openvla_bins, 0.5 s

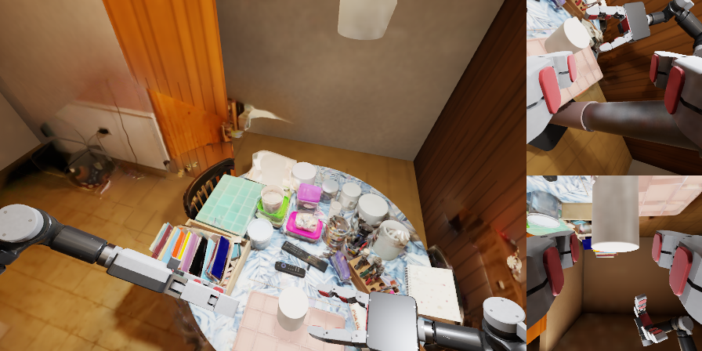R 159 402 752, -83 10 54, -35 66 -67, 105. L -87 298 596, 85 46 24, 35 -17 -92, 106. Base. Camera 1089, -1 -70 -71

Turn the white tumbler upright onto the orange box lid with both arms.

112 131 141 128 129 128 251 128 128 128 128 128 128 254 128 128 128
